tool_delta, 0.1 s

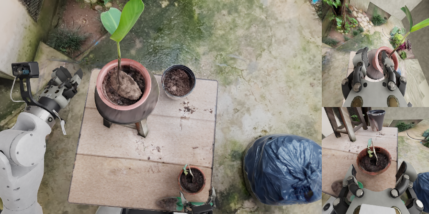R 182 1039 -97, -15 22 96, 99 1 15, 118. L -216 694 245, 33 38 86, 87 -48 -12, 34. Camera 1117, 4 98 21, 100 -4 0

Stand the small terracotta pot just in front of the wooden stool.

R480500488501499498501 L500500500500500500501
